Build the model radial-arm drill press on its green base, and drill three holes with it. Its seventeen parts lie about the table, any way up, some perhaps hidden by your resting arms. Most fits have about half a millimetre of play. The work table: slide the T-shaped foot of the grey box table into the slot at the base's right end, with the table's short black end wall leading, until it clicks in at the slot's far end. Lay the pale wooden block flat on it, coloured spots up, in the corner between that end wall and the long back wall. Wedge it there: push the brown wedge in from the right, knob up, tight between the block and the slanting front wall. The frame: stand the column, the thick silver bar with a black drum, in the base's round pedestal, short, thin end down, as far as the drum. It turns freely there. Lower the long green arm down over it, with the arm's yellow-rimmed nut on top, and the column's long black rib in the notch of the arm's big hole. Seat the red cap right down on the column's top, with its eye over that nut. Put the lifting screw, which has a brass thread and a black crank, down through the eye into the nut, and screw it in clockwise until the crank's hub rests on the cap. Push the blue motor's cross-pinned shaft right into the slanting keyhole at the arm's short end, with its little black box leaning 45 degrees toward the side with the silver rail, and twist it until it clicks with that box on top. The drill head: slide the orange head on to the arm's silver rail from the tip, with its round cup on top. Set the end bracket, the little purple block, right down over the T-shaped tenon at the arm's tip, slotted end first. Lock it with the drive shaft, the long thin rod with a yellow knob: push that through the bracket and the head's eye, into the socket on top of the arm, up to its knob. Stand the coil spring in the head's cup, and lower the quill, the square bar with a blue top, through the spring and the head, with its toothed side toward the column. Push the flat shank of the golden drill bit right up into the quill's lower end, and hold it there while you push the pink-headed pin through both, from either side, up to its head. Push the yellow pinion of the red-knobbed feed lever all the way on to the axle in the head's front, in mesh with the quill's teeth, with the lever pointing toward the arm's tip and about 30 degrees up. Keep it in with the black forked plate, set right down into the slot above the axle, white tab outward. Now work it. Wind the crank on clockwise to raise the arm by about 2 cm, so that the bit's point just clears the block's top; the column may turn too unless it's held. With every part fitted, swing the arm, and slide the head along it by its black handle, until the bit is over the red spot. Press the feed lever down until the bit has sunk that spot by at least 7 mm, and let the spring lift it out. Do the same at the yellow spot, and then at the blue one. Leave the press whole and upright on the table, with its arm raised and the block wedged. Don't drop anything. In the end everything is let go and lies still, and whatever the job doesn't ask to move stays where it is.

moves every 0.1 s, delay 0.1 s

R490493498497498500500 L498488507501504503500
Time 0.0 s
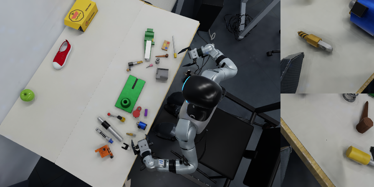C577 R568781374415550482465472590080e623741344 L497782254467556576593508535080e559744219

R480487497495496500500 L496477513501508505500
R465476494491494500500 L494468526502513510500
R458471492489492499500 L493466535502516512500
R458471490488492499500 L495471538503516513500
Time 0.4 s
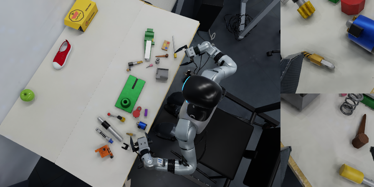C577 R558774373417549473459479589080e620739348 L495773261471552581596516524080e557744219

R462474491488493499500 L498476536502516511500
R469479492489495499500 L500483530502513509500
R470479493490495499500 L501483529501513510500
R469479493490494499500 L501484530501512510500
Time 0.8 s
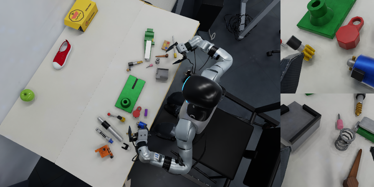C577 R546766371420546462452490587080e614736357 L495766273480546586596527508080e551745219

R470479494491494499500 L502484529501512510500
R471480494490495498500 L503485529501512510500
R471480494490495498500 L504485528501513510500
R472481495490495498500 L504486527501512510500
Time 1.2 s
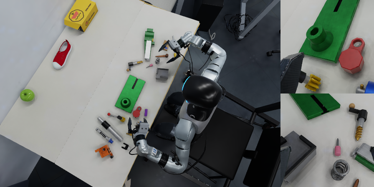C577 R532757369424541450444499583080e605735363 L496759284488542590591540493080e544746221

R484490497494497498500 L506484529501513511500
R495498499497499498500 L508482533502515513500
L507486525501512510500
R499496501 L509488525501512511500
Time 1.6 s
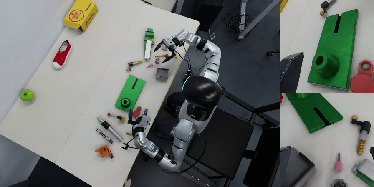C577 R530756368426540447443504582080e600735365 L498754293496539592584551482080e538747223

R498496501 L510486528501513513500
R498496501 L513481534502517516500
R498496501 L515482534501517516500
R499497500 L517485532501517516500
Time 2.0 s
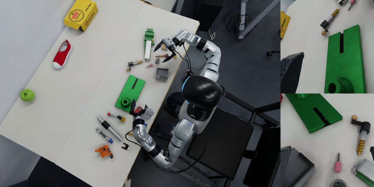C577 R530756368426540447443504582080e600735365 L502748304506537593571564470080e530747227

R499498500 L518486530501517516500
L519488528501517517500
L520488527501517517500
L521490526501517517500
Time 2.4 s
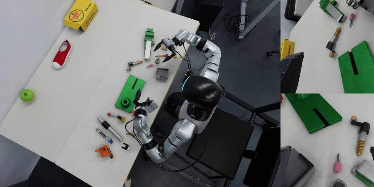C577 R530755368426540447443504582080e600735365 L509742315518537591546578458080e521747235

L521491525501516517500
L521493523501516517500
L520494521501516517500
L520496519501516517500
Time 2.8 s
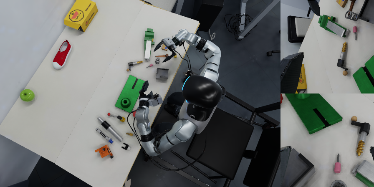C577 R530755368426540446443504582080e600735365 L517739323528540587521586454080e514746243

L519497519501516518500
L520499517501516518500
L519500516501516518500
L519502515501515518500
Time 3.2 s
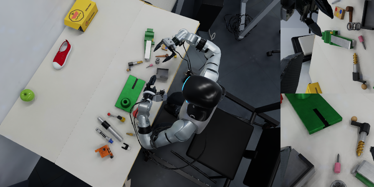C577 R530755368426540446443504582080e600735365 L524738328535544582498589454080e511745250

L518502514501515519500
L517504513500515519500
L516505512500515520500
L515508511500515520500
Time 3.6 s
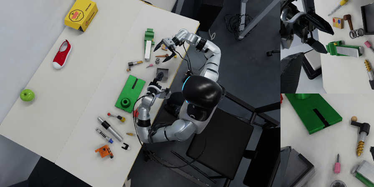C577 R530755368426540446443504582080e600735365 L531740332540551576471586457080e508742258

L514509510501514520500
L513510509500514519500
L512510509500514520500
L510512508500514520500
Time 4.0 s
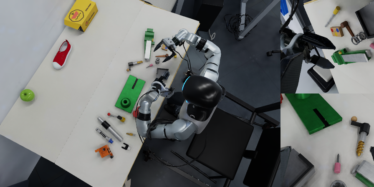C577 R530755368426540446443504582080e600735365 L536744335540560569446576465080e507740265

L509514507500514520500
L507515507500514521500
L506515507500514521500
L504515507500514521500
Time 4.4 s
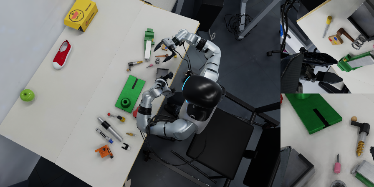C577 R530755368426540446443504582080e600735365 L540750336536569562425561476080e506738271

L503516507500514521500
L501517507500513521500
L499518507500513521500
L497519507499512522500
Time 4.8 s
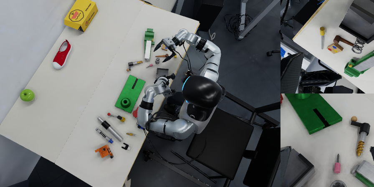C577 R530755368426540446443504582080e600735365 L541758338528578556409539490080e507736277

L495520507499512522500
L493521507499512522500
L492521508500511520500
L492514507500508516500
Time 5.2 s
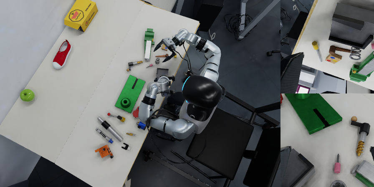C577 R530755368426540446443504582080e600735365 L540766339518584552402520502080e509736281

L493511507500506512500
L495509506500505510500
L495508506501504509500
L495506506501503508500
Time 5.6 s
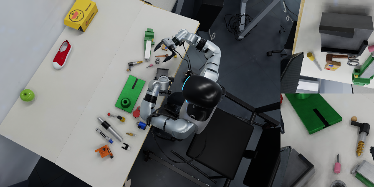C577 R530755368426540446443503582080e600735365 L538770340512586550401509508080e510737283

L496505505501503506500
L497505506500503506500
L497505505500503506500
L497505505500503506500
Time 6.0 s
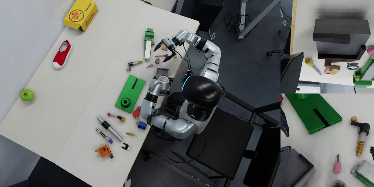C577 R530755368426540446443503582080e600735365 L537774340508587549401504510080e511737284

L497501504501502505500
L498498504501501503500
L499497503
L499496503
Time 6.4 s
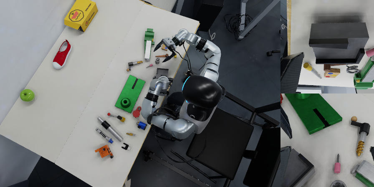C577 R530755368426540446443503582080e600735365 L537775341506587549401501511080e512737285

L499496503
L499496503
L499497503
L500498502
L500498502
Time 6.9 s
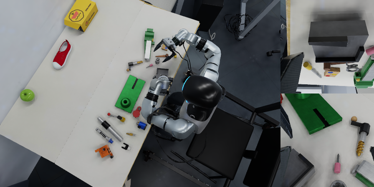C577 R530755368426540446443503582080e600735365 L537774341506587549401500512080e512737285

L500499501
hold
hold
hold
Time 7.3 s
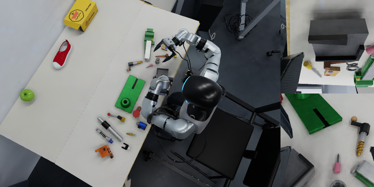C577 R530755368426540446443503582080e600735365 L537774341506587549401500512080e512737284

L503497498500499495500
L506494496500499490500
L511490493501498483500
L514487491501497478500
R508492497501503497500 L516485490501497476500
R516484493501507494500 L516484491501498476500
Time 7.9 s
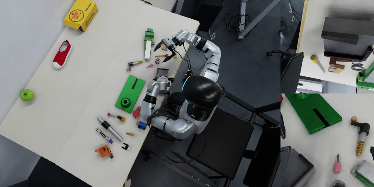C577 R531755368426541448444504583080e602733365 L541770339523584550403522509080e511739281

R521478487502511491500 L516481492501497476500
R520474484503513491500 L515479493502497475500
R517479484504514491500 L516477493502496475500
R514484485505515491500 L515476494502496475500
